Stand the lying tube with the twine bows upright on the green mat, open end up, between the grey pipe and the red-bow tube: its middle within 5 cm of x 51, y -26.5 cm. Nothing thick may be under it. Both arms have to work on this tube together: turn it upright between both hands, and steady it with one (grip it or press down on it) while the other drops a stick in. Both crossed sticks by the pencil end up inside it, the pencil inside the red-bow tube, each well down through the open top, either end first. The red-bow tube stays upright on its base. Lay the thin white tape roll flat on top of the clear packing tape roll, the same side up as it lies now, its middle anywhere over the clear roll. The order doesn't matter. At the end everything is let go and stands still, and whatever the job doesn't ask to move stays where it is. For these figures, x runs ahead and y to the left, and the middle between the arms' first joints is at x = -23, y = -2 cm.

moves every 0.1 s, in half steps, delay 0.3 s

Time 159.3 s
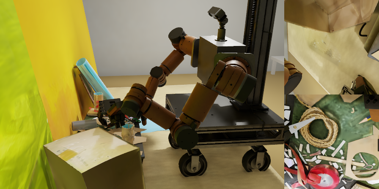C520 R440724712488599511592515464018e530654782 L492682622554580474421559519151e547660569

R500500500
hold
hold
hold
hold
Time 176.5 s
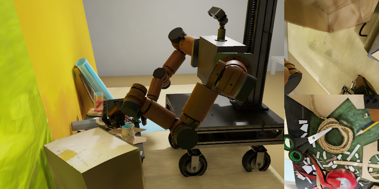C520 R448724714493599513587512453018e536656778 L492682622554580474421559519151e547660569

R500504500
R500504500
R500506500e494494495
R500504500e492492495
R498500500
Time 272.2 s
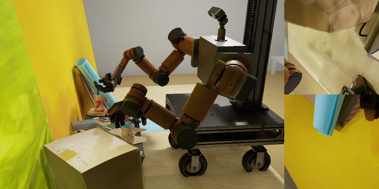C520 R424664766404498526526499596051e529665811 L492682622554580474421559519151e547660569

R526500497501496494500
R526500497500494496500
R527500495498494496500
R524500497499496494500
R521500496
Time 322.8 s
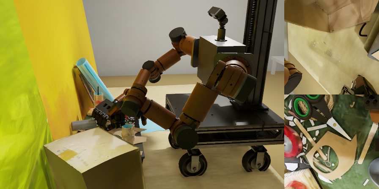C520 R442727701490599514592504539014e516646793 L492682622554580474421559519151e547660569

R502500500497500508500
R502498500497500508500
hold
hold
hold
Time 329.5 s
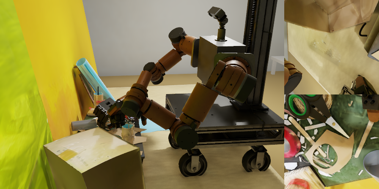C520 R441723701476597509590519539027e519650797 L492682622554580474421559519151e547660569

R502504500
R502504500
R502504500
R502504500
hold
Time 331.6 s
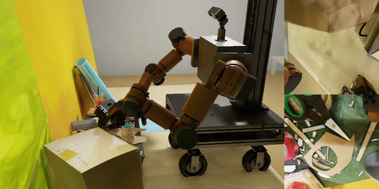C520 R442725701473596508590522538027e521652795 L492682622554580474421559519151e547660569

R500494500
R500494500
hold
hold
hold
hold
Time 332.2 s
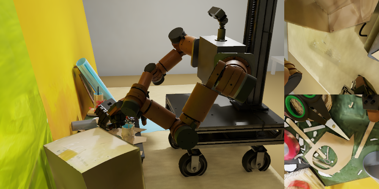C520 R442724701473596508589523538027e520651796 L492682622554580474421559519151e547660569

R500498498
R500500496
R501500494
R500500496
R500502500
R500504500
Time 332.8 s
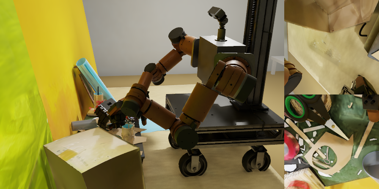C520 R442724700473596508590523538027e520651796 L492682622554580474421559519151e547660569

R502504498
R502504498
R502504500
hold
hold
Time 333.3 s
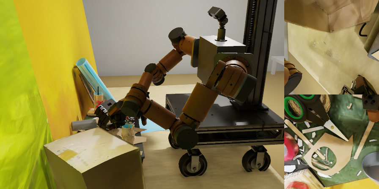C520 R442724700473596508590523538027e521652795 L492682622554580474421559519151e547660569

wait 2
R500502500
hold
R500502500
R502502498
R502502500
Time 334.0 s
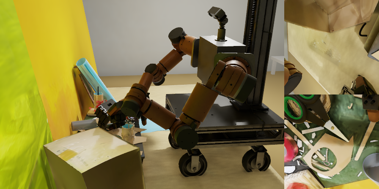C520 R442725700473596508590523538027e521652794 L492682622554580474421559519151e547660569

hold
hold
hold
hold
hold
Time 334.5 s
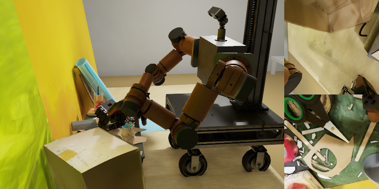C520 R443725700473596508590523538027e521652794 L492682622554580474421559519151e547660569

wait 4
R500494500
R500488500
R498492500499500494500
R496498502497500488500
R494500503499500488500
R496500504499500494500
R498500502498500498495
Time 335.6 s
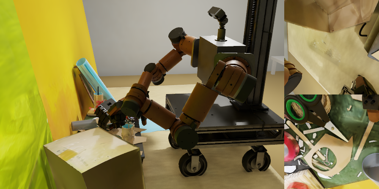C520 R443724700476597507590519538027e520651796 L492682622554580474421559519151e547660569

R498504502500500496495
R498504502501500494500
R498504500499500494500
hold
hold
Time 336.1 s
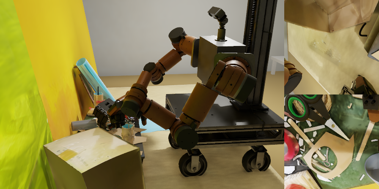C520 R442724700483598506591514538022e519650795 L492682622554580474421559519151e547660569

hold
hold
hold
hold
R500502500
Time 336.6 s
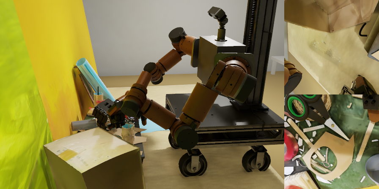C520 R442725700485599506592512538022e519649794 L492682622554580474421559519151e547660569

R502504500
R502504500
R502504500
R502506500
hold
hold
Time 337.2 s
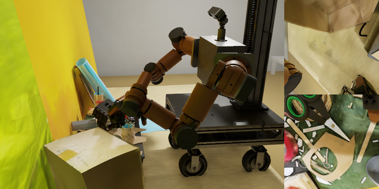C520 R442725700485599505592512538022e520650793 L492682622554580474421559519151e547660569

R500504500
R500502500506498505500
R502498500509498511500
R502496500507500513500
R502498498507502511500
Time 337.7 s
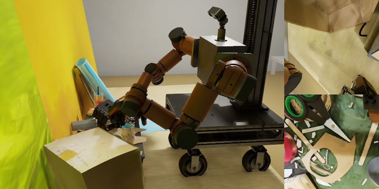C520 R442726700484598506591513539022e521650792 L492682622554580474421559519151e547660569

R502500498504502504500
hold
hold
hold
R500500502504510500500
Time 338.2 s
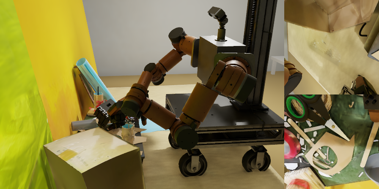C520 R442726700475596513590518539022e520651795 L492682622554580474421559519151e547660569

R501500506506518503500
R506498501502516498500
R504500500502516498500
R504498500502516500500
R504500502504514500500
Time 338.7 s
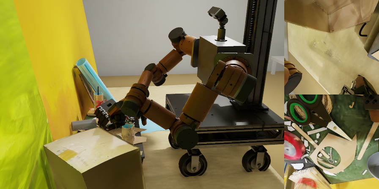C520 R442726701474595518593519532022e520651795 L492682622554580474421559519151e547660569

R502500500502512500500
R502500500500512498500
R504500502500512498500
R504500502498512500500
R502500502498514500500
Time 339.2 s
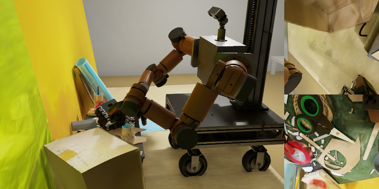C520 R442725702476594524596519521022e522652793 L492682622554580474421559519151e547660569

R502502504500514500500
R502500504500514500500
R502500504500514500500
R504500502500512500500
R502500500500506500500
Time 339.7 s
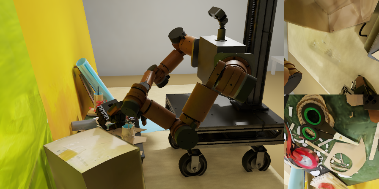C520 R443725703480594527598518508022e524652789 L492682622554580474421559519151e547660569

hold
hold
hold
hold
hold
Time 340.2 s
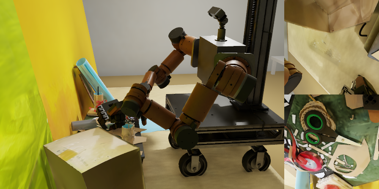C520 R443725704482594528598518501022e525652786 L492682622554580474421559519151e547660569

R500494500
R500488500
R496488498494488495500
R492490495489474493500
R490496503490478495500
R492500503494486497500
R494502499494488497500
R496502500496488498500
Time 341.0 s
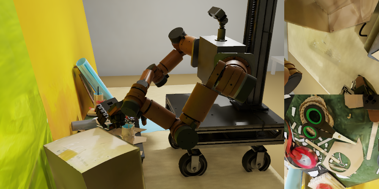C520 R442723703483596521598515512022e521652793 L492682622554580474421559519151e547660569

R496502502498490498500
R496504502496492498500
R496504502496492498500
R496504500498490498500
R496504500496490500500
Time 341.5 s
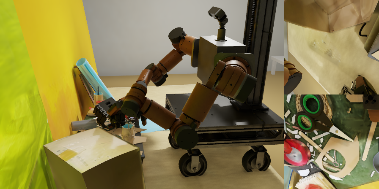C520 R441723702484598514597513522022e520652797 L492682622554580474421559519151e547660569

R496504502496490500500
R496506502498490500500
R496502502
hold
hold
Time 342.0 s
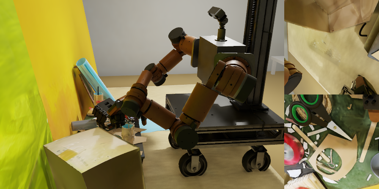C520 R441724702485599508595512530022e520652797 L492682622554580474421559519151e547660569

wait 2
R500502500
R498504498
R498506498
hold
R500502500
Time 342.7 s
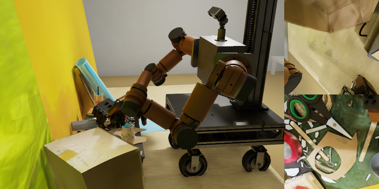C520 R440725702485599507594512532022e520651796 L492682622554580474421559519151e547660569

R500504500
hold
R500502500
R502504500
R502502500506500505500
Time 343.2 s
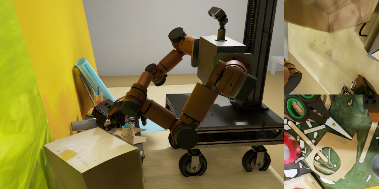C520 R440726702485599508594512532022e521652794 L492682622554580474421559519151e547660569

R500498500509500511500
R502496498507500511500
R502498498509500511500
R502500498504500504500
hold
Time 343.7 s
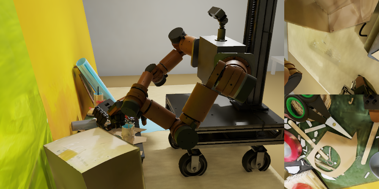C520 R440726702479597512593516533022e521652795 L492682622554580474421559519151e547660569

hold
hold
hold
R500500502500510500500
R500500504500518500500
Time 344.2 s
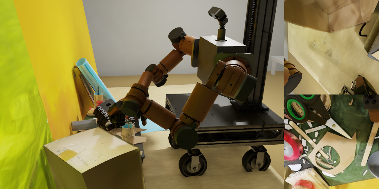C520 R440725702476596515593518533022e522653795 L492682622554580474421559519151e547660569

R504500498498518498500
R504500500498518500500
R504500500498518500500
R504502502498518498500
R502500502498518498500
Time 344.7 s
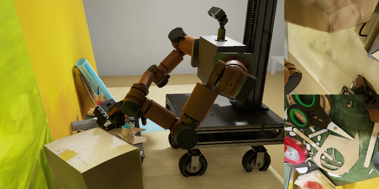C520 R440725703476595518596519522022e523654794 L492682622554580474421559519151e547660569

R502500502498520500500
R502500500500518500500
R504500500500518498500
R504500502498520500500
R504500500498518500500
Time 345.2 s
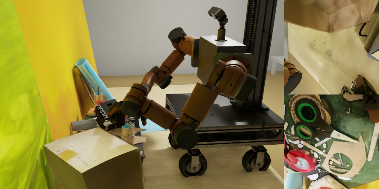C520 R440726704480596522598519504022e527655788 L492682622554580474421559519151e547660569

R502500498500508500500
hold
hold
hold
R500494500
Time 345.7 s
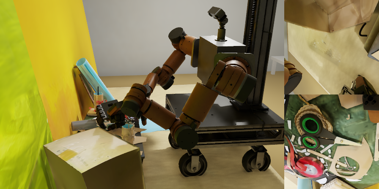C520 R441726704483596524598519491022e530654781 L492682622554580474421559519151e547660569

R500488500
R498488500496488498500
R496490498494476495500
R492496503494476497500
R492500503496478498500
R494502503498484498500
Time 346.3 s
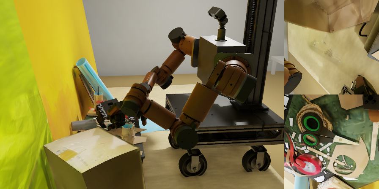C520 R441723703483596521598518498022e527654786 L492682622554580474421559519151e547660569

R494500501496482500500
R496502500496478498500
R496502504498484498500
R494502503498486500500
R496504500498484500500
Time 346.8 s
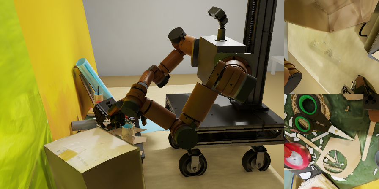C520 R440723703482598513598516515022e523654796 L492682622554580474421559519151e547660569

R496506502500484502500
R496504502500488500500
R498502504502494500500
hold
hold
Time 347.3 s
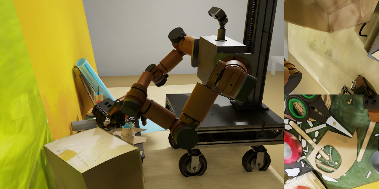C520 R439724703483598507594514530022e521653797 L492682622554580474421559519151e547660569

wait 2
R500504498
R498506496
R498506498
R500506500
R500504500
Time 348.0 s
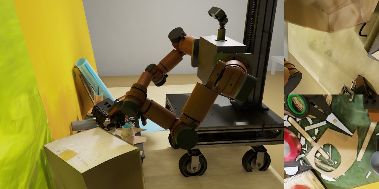C520 R439725703483598507594514532022e521652796 L492682622554580474421559519151e547660569

R500504500
R500502500503500506500
R500498500509500513500
R502498498509500511500
R504498498509500509500
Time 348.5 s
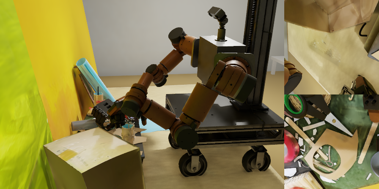C520 R439726703482598508594515532022e523653793 L492682622554580474421559519151e547660569

R506498501505500507500
R506498503
R503500506
R504500504
R504502502
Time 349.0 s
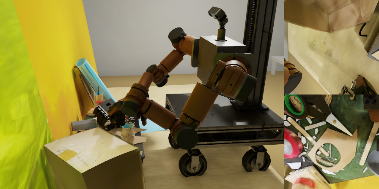C520 R439725703473595515592521533022e523654795 L492682622554580474421559519151e547660569

R502502502
R502500504
R504500504
R504500504
R504500504
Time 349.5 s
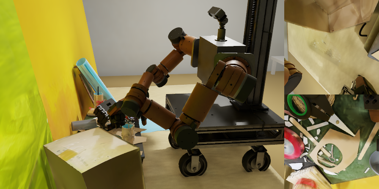C520 R440725704473595515592521533022e523654797 L492682622554580474421559519151e547660569

R504500504
R504500502
R504500502
R502500504
R502500504
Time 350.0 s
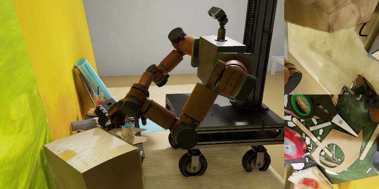C520 R441725705473595515592521533022e522655800 L492682622554580474421559519151e547660569

hold
hold
hold
hold
hold
